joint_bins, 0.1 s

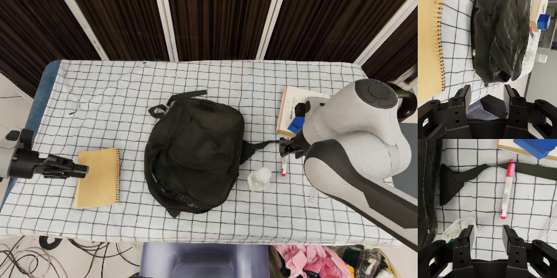R joints 99 -33 -98 -131 -34 129 -23, 512 -238 171, -2 12 -99, 2 -99 -12, 37. L joints 30 14 8 -127 -43 97 8, 413 376 174, 3 -82 -57, 15 -56 81, 42. Camera 283 -15 835, 36 4 -93, 7 -100 -1

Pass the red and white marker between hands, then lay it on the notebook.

142 128 112 129 121 133 139 120 128 128 128 128 128 128 128 125
